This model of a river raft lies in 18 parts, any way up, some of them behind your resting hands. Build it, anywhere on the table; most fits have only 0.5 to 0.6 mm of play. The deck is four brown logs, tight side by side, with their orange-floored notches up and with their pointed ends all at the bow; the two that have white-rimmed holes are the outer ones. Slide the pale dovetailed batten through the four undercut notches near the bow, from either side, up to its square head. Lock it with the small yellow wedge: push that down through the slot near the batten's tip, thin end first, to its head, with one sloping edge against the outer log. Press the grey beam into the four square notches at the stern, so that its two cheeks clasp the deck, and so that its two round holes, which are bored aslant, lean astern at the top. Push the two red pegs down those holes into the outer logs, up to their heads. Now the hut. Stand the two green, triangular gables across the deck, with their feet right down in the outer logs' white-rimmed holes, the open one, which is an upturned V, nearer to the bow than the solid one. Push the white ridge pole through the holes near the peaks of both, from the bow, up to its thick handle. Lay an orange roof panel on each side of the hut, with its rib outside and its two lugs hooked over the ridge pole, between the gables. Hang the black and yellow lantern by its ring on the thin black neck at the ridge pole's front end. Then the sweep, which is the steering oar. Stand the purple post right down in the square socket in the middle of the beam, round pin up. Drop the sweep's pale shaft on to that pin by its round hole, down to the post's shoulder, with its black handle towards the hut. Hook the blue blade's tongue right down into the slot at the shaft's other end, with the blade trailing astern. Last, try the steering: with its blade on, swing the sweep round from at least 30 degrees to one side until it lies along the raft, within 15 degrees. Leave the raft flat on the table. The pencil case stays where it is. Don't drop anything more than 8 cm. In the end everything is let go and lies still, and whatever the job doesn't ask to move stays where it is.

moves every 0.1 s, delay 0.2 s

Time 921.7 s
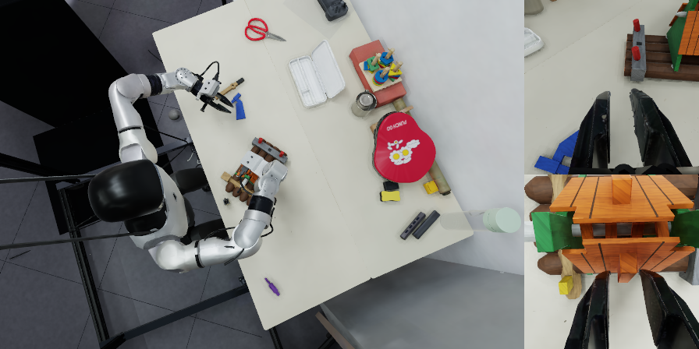C579 R497739295479597514554499584023e488681243 L472731347582538457453501412016e402688343

R505473497
R504474497
R502482499
R501490500
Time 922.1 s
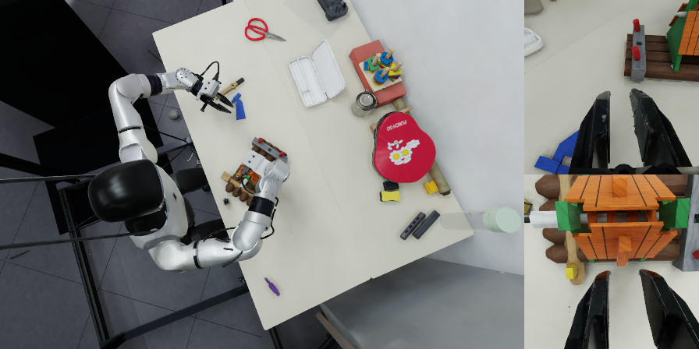C579 R499731293480597514554499584023e488678242 L472731347582538457453501412016e402688343

R499496501
R500496501
R499497501
R499497501
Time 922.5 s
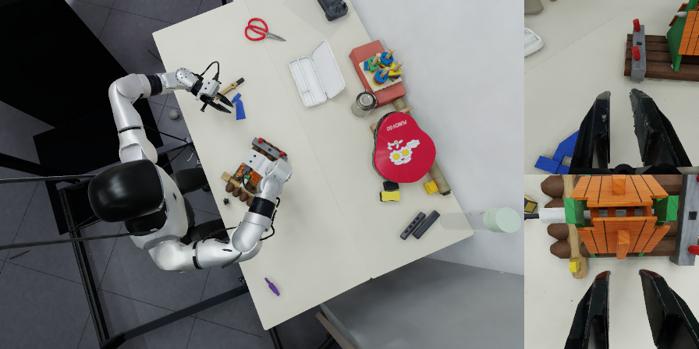C579 R499729293480597514554499584023e487677242 L472731347582538457453501412016e402688343

R500497501
R500498501
hold
hold
hold
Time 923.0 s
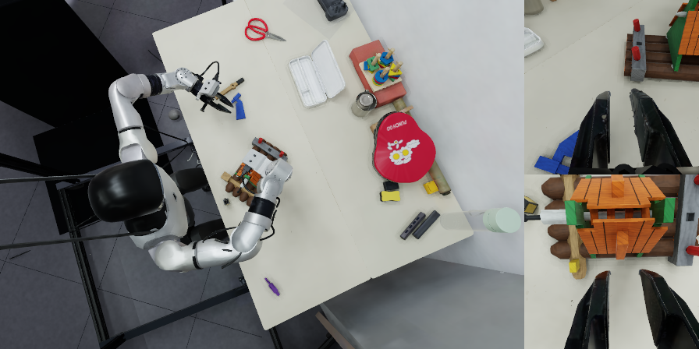C579 R499728293480597515554499584023e487676242 L472731347582538457453501412016e402688343

R495498496505505504513
R490496492509509507513
R482496486513512510514
R475499484513512511508
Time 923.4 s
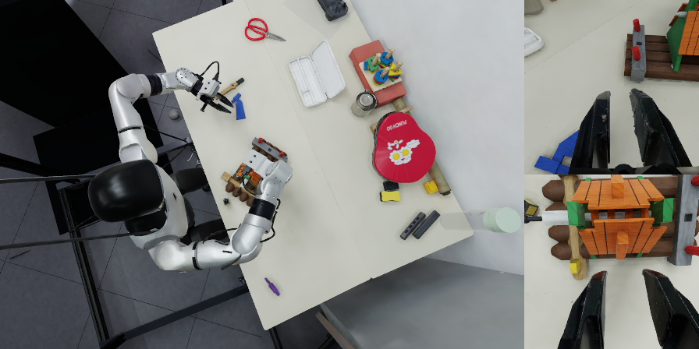C579 R499727292478595521559496581035e488676237 L472731347582538457453501412016e402688343

R471502481514512512505
R467504480514512512500
R465507478514511512500
R463509477514511511500
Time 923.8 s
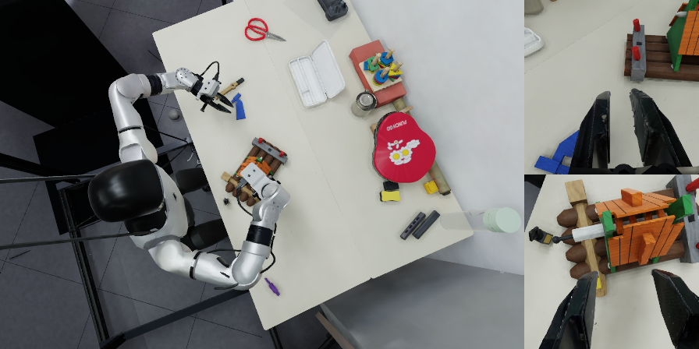C579 R492727284472587541573492568042e486677221 L472731347582538457453501412016e402688343

R464513478514510511500
R463515480514510511500
R472511489510505508500
R474514489510506508500
